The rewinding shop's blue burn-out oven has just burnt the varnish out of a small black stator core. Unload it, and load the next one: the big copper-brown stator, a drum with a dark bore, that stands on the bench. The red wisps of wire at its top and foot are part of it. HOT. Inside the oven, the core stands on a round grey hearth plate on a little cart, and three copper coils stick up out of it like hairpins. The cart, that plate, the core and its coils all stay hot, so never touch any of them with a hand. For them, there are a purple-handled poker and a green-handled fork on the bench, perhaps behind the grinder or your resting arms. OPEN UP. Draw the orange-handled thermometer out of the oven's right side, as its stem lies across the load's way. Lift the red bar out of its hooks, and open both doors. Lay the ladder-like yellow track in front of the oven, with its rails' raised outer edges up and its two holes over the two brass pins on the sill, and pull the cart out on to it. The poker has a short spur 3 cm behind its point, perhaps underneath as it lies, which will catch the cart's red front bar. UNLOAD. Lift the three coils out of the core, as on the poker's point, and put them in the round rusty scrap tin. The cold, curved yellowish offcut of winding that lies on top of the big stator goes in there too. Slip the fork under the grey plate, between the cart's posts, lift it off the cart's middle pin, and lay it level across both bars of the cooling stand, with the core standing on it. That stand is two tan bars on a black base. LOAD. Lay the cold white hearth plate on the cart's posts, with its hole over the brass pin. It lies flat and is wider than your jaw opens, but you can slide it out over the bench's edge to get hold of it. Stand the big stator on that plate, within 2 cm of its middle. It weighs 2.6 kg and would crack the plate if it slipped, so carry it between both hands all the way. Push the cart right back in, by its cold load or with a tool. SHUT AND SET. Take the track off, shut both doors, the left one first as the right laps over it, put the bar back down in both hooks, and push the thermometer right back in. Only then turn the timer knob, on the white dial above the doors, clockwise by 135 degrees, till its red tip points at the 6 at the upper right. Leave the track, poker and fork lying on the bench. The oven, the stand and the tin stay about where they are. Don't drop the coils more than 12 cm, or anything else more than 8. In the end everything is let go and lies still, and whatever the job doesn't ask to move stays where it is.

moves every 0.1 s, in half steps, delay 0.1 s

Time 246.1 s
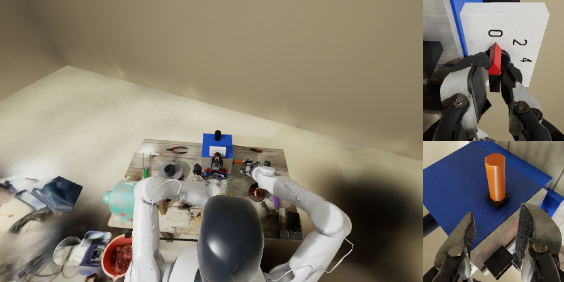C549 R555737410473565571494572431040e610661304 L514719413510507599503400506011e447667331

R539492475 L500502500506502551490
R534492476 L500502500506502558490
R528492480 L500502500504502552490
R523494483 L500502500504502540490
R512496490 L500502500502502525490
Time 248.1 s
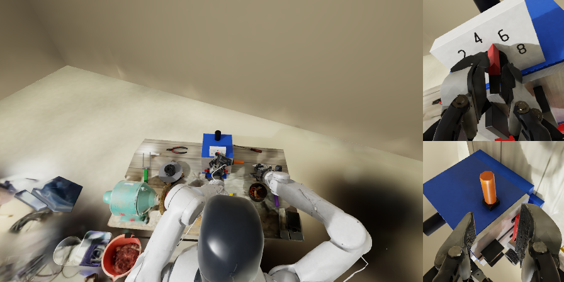C549 R568734401473565571494572431040e620660293 L515718413504503600586552495010e484651312

L496504498502498541490
L494504499499498510490
L494504499
L494504499
L494504499
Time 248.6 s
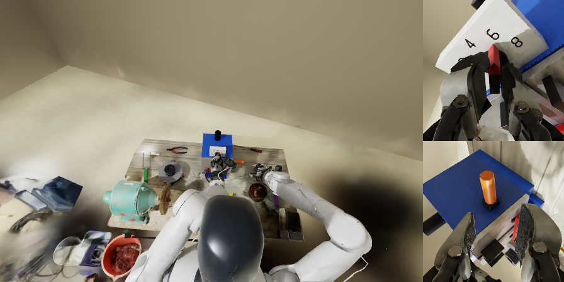C549 R568734401473565571494572431040e620660293 L515718413503502600570571496010e490652307

L494504499
L496504498
L496504498
L496504498498500501522
L496504498498500501522
L500500500500500500518
L504494502
L504494502
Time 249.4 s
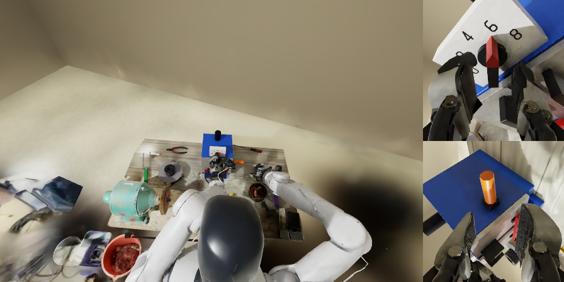C549 R568734401473565571494572431040e620660293 L514719412502504600570571495031e490651307

L504494502
L504494502
L504492488500504493500
L503494472499506487500
L500496462495508477500
L498496459493512471500e437470516
L493494462494512468500e432474519
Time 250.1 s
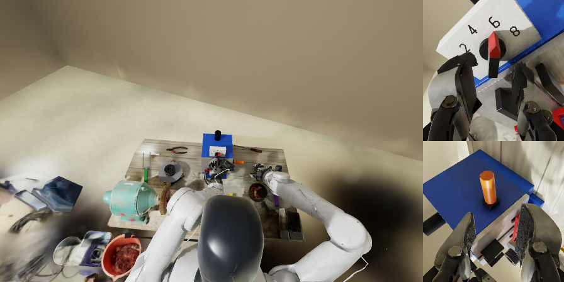C549 R568734401473565571494572431040e620660293 L514718407508505600578562491031e485648308

L491500468492510469500
L496500479495508482500
L497498483498506485500
L497496483498506485500
L495498484498506485500
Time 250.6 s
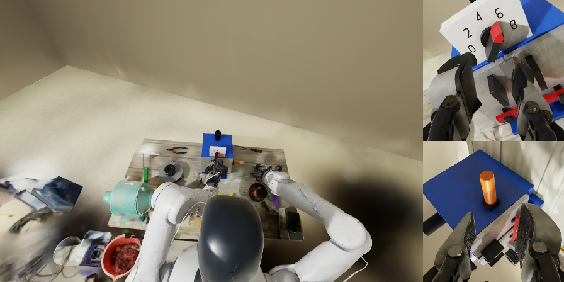C549 R568734401473565571494572431040e620660293 L513717401517507598588544482031e473644311

L498496485499506487500
L499500491497504492500
L501500490497504492500
L500496488498504489500
L499496487500504488500
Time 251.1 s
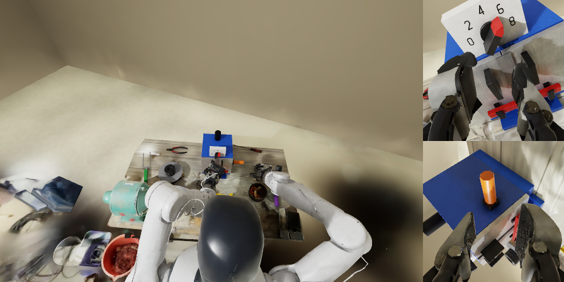C549 R568734401473565571494572431040e620660293 L512717398521507597591535478031e469643311

L500496493500502493500
hold
hold
hold
hold
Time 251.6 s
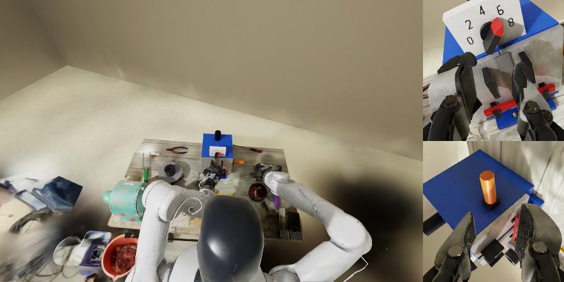C549 R568734401473565571494572431040e620660293 L511717397523506597592532476031e467642312

hold
hold
hold
hold
hold
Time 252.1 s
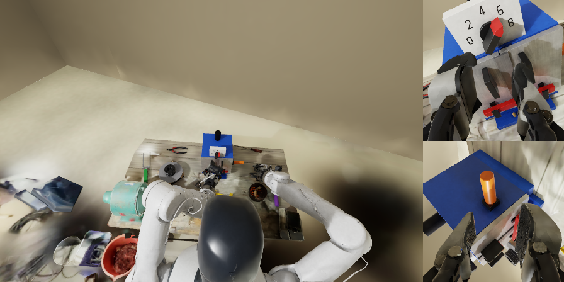C549 R568734401473565571494572431040e620660293 L512717397523506597592531476031e467642312

hold
hold
hold
hold
hold
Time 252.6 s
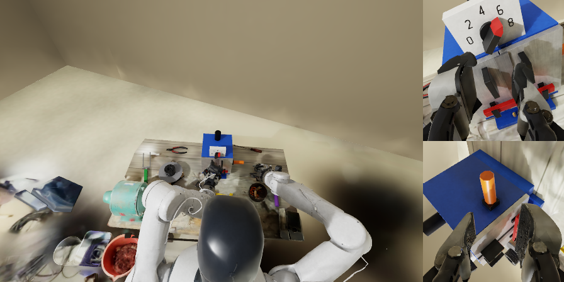C549 R568734401473565571494572431040e620660293 L512717397523506597592531476031e467642312

done
